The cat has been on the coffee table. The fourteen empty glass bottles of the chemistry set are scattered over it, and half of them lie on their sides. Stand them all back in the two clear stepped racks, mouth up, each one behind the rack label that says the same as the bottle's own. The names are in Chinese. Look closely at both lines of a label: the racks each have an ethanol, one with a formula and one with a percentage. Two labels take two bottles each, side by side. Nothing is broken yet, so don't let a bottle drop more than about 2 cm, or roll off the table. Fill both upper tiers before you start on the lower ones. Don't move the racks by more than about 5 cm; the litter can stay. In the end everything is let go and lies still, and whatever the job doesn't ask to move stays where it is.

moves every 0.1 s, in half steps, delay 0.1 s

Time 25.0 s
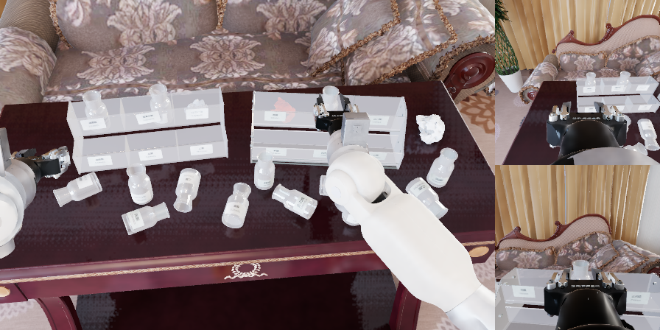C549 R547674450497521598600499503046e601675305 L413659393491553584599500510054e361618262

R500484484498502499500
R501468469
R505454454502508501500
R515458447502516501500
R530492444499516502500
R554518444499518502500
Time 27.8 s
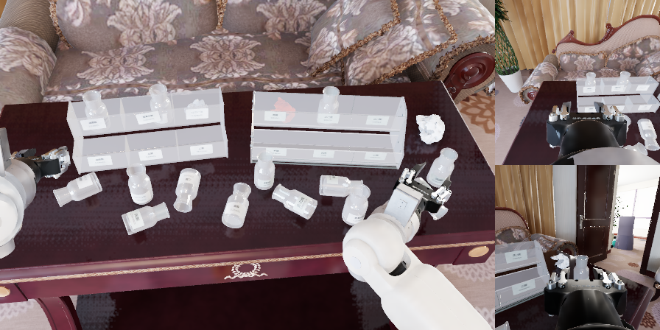C549 R601688410560521577579499439052e608690282 L413659393491553584599500510054e361618262

R547510546e478516510
R541516538
R529510525
R518502516
R506500508500502500460
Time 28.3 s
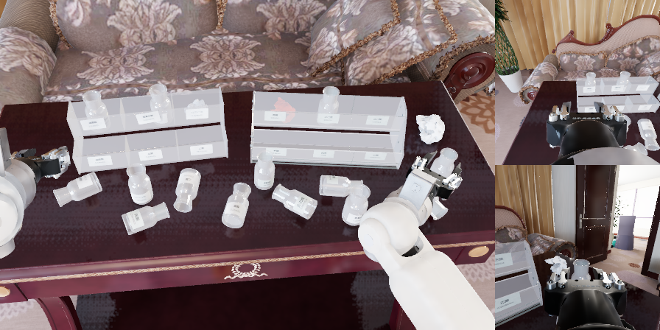C549 R610690419561521576578499438052e606691284 L413659393491553584599500510054e361618262

R503500503500502500460
R502500501500500500460
R500500500500500500470e493510496
R500500500500500500470e493510496
R500500500500500500470
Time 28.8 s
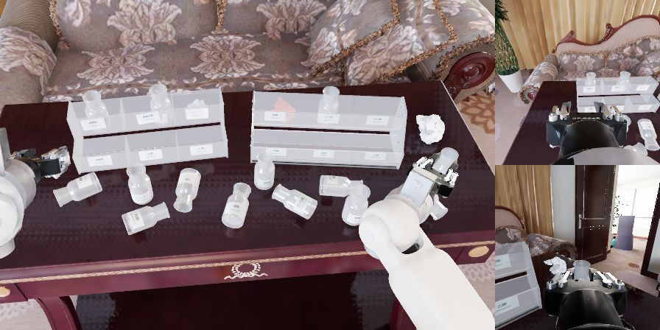C549 R610690419561521576578499437031e605691285 L413659393491553584599500510054e361618262

hold
R498486499
R496472499
R476442497502494501490
R457420497502488501490
